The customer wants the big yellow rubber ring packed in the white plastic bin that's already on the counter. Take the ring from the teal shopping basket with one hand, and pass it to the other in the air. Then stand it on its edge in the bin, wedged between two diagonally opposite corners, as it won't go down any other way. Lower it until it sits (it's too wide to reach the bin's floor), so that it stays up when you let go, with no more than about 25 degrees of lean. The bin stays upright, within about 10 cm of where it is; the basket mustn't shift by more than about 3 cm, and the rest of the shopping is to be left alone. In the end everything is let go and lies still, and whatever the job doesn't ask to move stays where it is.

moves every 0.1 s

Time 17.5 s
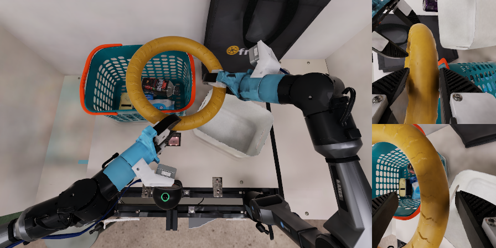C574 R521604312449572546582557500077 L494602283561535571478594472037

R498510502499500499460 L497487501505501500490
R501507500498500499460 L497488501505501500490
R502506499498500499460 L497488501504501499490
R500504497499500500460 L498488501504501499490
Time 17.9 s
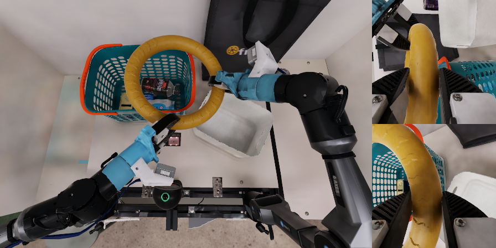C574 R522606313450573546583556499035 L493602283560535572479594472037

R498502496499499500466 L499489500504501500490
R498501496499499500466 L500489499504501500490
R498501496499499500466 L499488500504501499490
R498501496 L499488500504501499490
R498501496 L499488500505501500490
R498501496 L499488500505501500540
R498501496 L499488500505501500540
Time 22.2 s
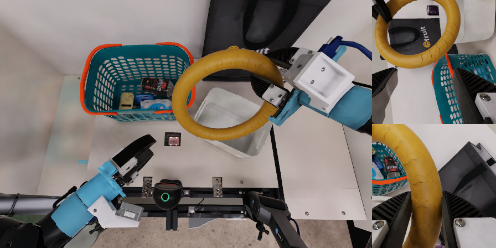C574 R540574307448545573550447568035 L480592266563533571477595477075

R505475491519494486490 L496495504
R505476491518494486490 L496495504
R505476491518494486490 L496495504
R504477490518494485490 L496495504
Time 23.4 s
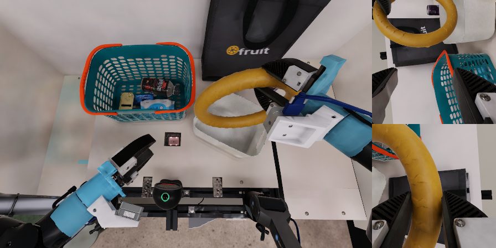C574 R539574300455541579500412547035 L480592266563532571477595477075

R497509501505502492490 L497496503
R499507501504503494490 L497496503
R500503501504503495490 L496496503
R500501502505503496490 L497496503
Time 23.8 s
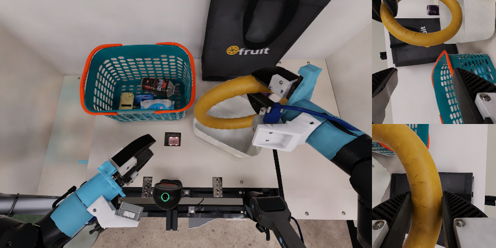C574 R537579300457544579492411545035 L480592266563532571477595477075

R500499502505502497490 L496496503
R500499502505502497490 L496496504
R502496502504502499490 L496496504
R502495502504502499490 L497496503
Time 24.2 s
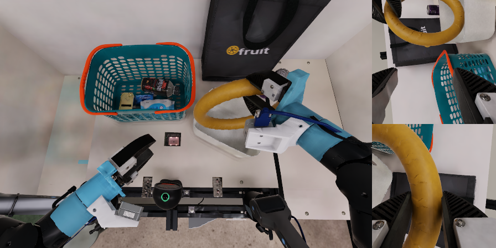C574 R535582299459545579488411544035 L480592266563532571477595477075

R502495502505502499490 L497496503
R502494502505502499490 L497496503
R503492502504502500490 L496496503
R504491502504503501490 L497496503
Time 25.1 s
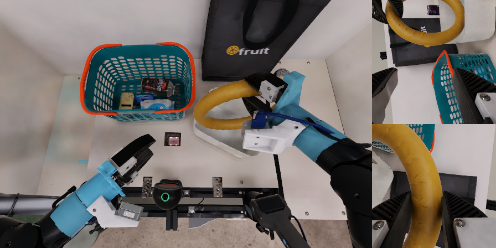C574 R535583299460545579486411544035 L480592266563532571477595477075

R504490502504502501490 L497496503
R504490502504502501490 L497496503
R504490502504502501490 L497496503
R503490502504502501490 L497497503
R503490502504502501490 L497497502
R504490502504502501490 L497497503
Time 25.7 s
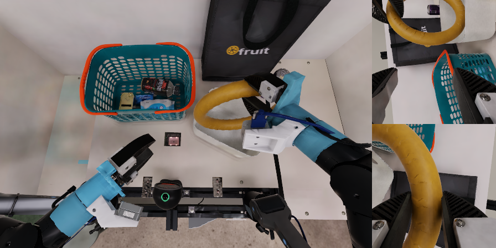C574 R535583299460546579486411544035 L480592266563532571478595477075

R504490502504502501490 L497497503
R504489503504502501490 L497497503
R503489502504502501490 L497497502
R503490502504502501490 L497497502
R504489502504502501490 L497497503
R504489503504502501490 L497497503
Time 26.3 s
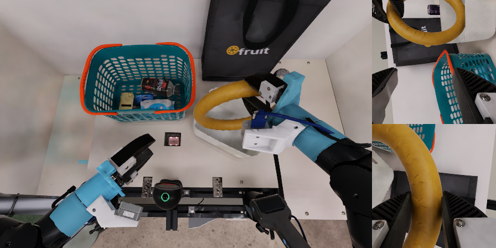C574 R535583299460546579486411544035 L480592266563532571478595477075

R504489502504502501490 L497497503
R503489502504501501490 L497497502
R503489502504501501490 L497497502
R503489502504501501490 L497497502
R503490502504502501490 L497497503
R503490502504502501490 L497497503
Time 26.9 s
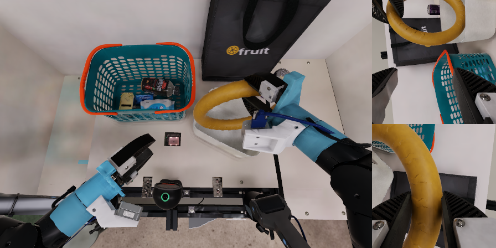C574 R535583299460545579486411544035 L480592266563532571478595477075

R504490502504502501490 L497497503
R504490502504502501490 L497497503
R504490502504502501490 L497497503
R503492501505501501490 L497497502
R504495501506501501490 L497497502
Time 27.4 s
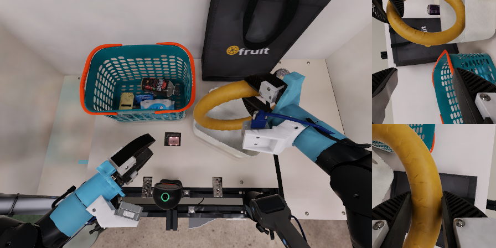C574 R535583299460545579486411544035 L480592266563532571478595477075

R504497500506501501490 L497497502
R504497500506502502490 L497497503
R504497500507502502490 L497497503
R504496501507502501490 L497497503
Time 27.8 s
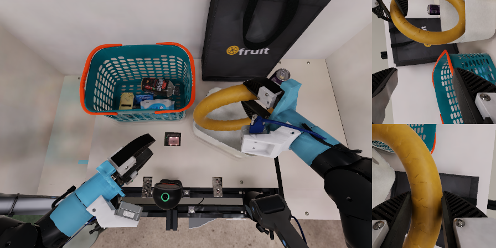C574 R535586298459543580486410542035 L480592266563532571478595477075

R504496501507501501490 L497497503
R504497500507501501490 L497497502
R503497500507501501490 L498498502
R504496500507502502490 L497498502
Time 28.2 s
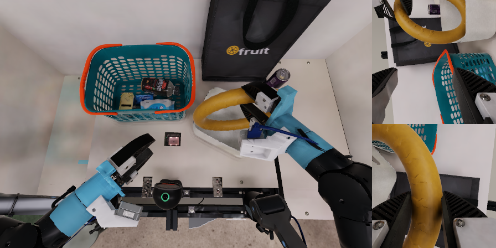C574 R535589297458541581486409539034 L480592266563532571478595477075

R505496500507502502490 L497498502
R504496500507501501490 L497498502
R504497501506501501490 L497498502
R504497502505502501490 L498498502
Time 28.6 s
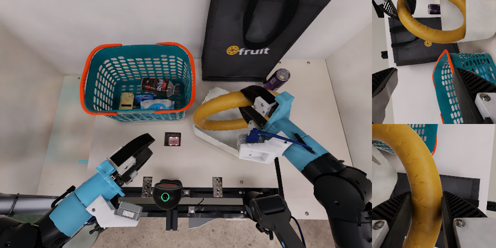C574 R535591297457539582486408536034 L480592266563532571478595477075

R505497503504502501490 L498498502
R505498503504502501490 L498498502
R504499503504502501490 L498498502
R504500502504502501490 L498498502
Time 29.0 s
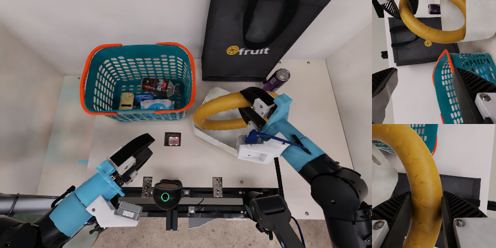C574 R535592297457537582487407535034 L480592266563532571478595477075

R504501502502502501490 L498498502
R503502502 L498499502
R503503502 L498499501
R503506502500502500490 L498499501
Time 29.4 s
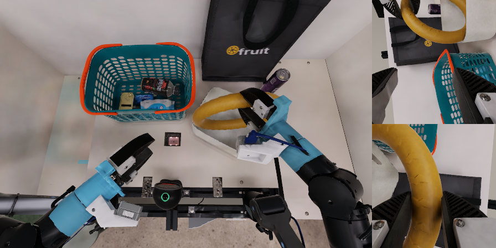C574 R536593297457536583488407535034 L480592266563531571478595477075

R503507501 L498499501
R504508501 L498499502
R503511501498501499490 L498499502
R503513501 L498499502
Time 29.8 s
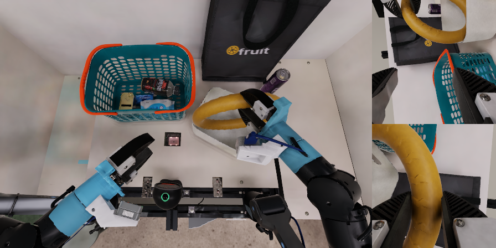C574 R536593296458535583488407534034 L480592266563531571478595478075

R502514501497501499490
R503517501497501499490
R502518500496501499490
R500500500500500500490
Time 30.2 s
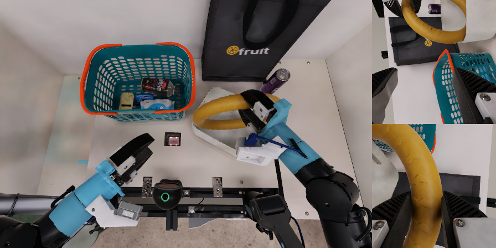C574 R536594296458534584489406533034 L480592266563531571478595477075

R500500500
R501502500
hold
R501502500
R500505500
R500508499498500499490
R500510499497500499490
R500513499496500499490
R500515498496499498490
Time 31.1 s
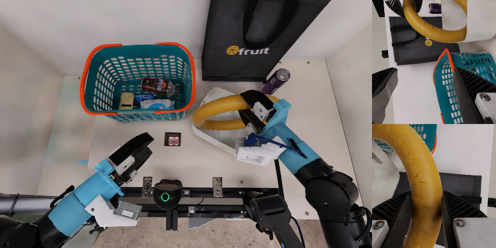C574 R536594296458535584489406534034 L479591266562531572478595477075

R500515497496499498490
R500516497495499498490
R499519496494499498490
R499520496494499498490
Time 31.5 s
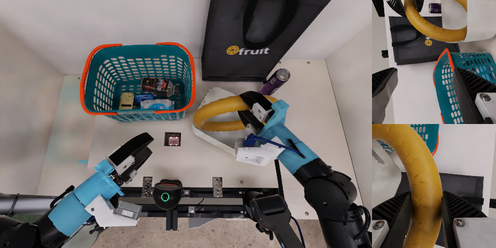C574 R536596296458536583488407534034 L479591266562531572478595477075

R499520496494499498490
R500522495493499498490
R500522495493499498490
R500524495493498498490
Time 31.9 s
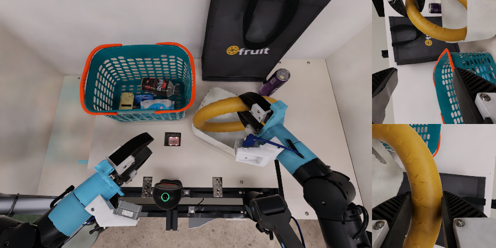C574 R536597296458537583488407535034 L479591266562531572478595477075

R499526494492498498490
R499527493492498497490
R499526493492498497490
R498526493491498497490
R498526494491498498490
R499526494491498498490
R499526494491498497490
R498526494491498498490
R499526494492498498490
R499526494492498498490
R498526494491498498490
R498526494491498498490
R498526494491498498490
R498526494491498498490
R498526494491498498490
R498526494491498498490
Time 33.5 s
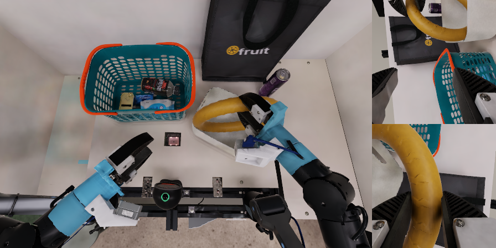C574 R536597295458536583487407534034 L479591266562531572478595477075

R499523495492498498490
R499522495493498498490
R500512498496499499490
R501502500499500500490
R501503500499500500540
R501504500499500499540
R501504500499500499537
R502498502501501500517
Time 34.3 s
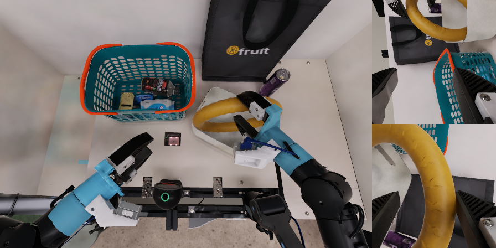C574 R535601294457541580486409539074 L479591266562531572478595477075

R503492504503501500500
R503490505504502500500
R503490505504502500500
R503490505504502501500
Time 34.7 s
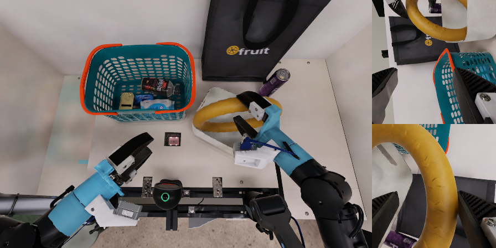C574 R535601294457541580485409539076 L479591266562531572478595477075

R502488502502501500500
R501486499501499498500
R501482491498497494500
R503480485496496491500
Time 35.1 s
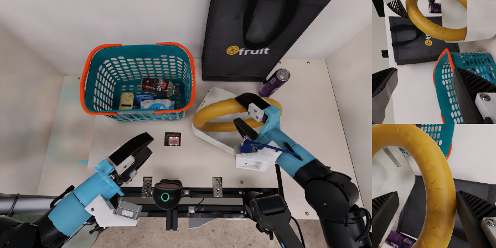C574 R535601292456545578482411541076 L479591266562531572478595477075

R510479483495499490500
R514480484496501491500
R514481487497503492500
R512483491499503494500
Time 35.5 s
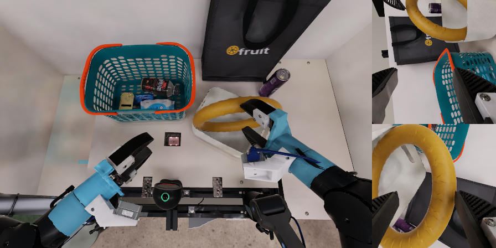C574 R538598285461558571469419550076 L479591266562531572478595477075

R511483495500503496500
R510483497501503497500
R509483499502503498500
R510484500503504498500
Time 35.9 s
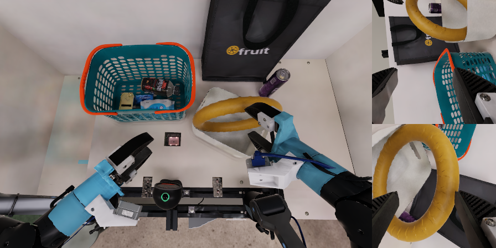C574 R541597282465563570466422553076 L479591266562531572478595477075

R509485500503504498500
R509484500503504498500
R507484501503503499500
R504485503504502500500
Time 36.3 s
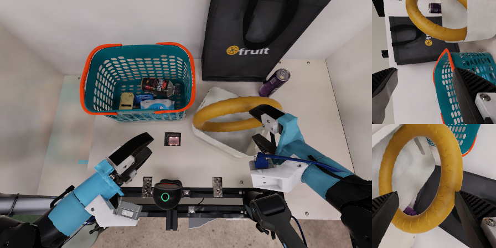C574 R543596280469566569465425556076 L479591266562531572478595477075

R502485505505502501500
R501486506505502501500
R501486507505502502500
R501485507506501502500
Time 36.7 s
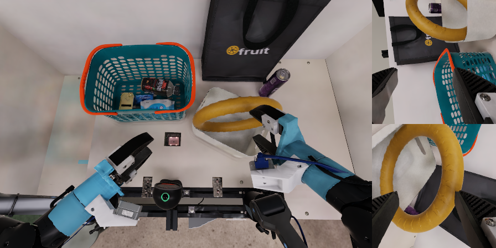C574 R543596280469566569465425556076 L479591266562531572478595477075

R501485506506501501500
R500485506506500501500
R500486506505501501500
R500486506505501501500
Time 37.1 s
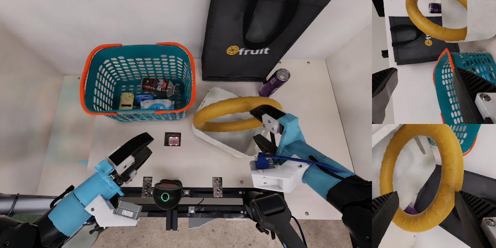C574 R544596280469566569465425556076 L479591266562531572478595477075

R500486506505501502500
R501486506505501502500
R500486506506501501500
R499486506506501501500
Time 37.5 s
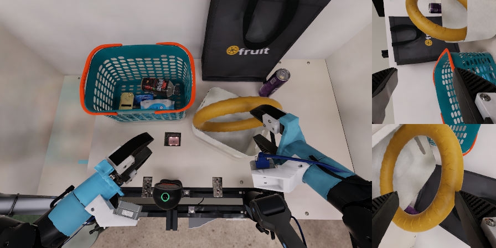C574 R543596280469566569465425556076 L479591266562531572478595477075

R500486506505501501500
R501485507506501502500
R501485507506501502500
R500485506506501502500
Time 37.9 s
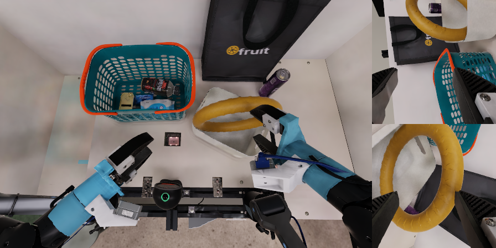C574 R544596280469566569465425556076 L479591266562531572478595477075

R499486506505501501500
R500486506505501501500
R500486506506501501500
R501486507506501502500
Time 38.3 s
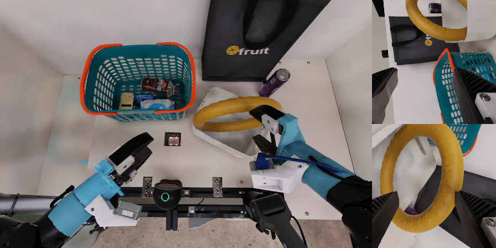C574 R543596280469566568465425556076 L479591266562531572478595477075

R501486507506501502500
R501486507506501501500
R500486506505501501500
R500486506505501501500
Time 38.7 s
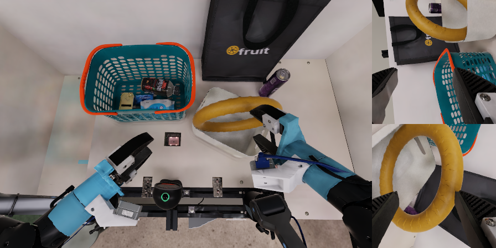C574 R544596280469566569465425556076 L479591266562531572478595477075

R500486506505501502500
R501486506505501502500
R500486506506501501500
R500486506506501501500
